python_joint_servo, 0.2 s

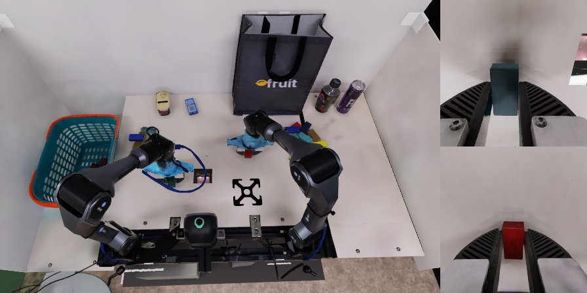R joints 26 103 -69 -3 55 28, 321 -140 34, 11 0 -99, 0 100 0, 26. L joints -34 90 -51 0 57 -33, 214 148 32, 0 0 -100, -1 -100 0, 26. Camera -158 -3 931, 49 -3 -87, -3 -100 2
right.servo_j([0.447, 1.796, -1.198, -0.059, 0.954, 0.491])
right.gripper.move(0.026)
left.servo_j([-0.593, 1.571, -0.897, 0.007, 0.988, -0.578])
left.gripper.move(0.026)

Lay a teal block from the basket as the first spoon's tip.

right.servo_j([0.459, 1.823, -1.167, -0.065, 0.901, 0.509])
right.gripper.move(0.000)
left.servo_j([-0.591, 1.597, -0.875, -0.001, 0.938, -0.576])
left.gripper.move(0.000)
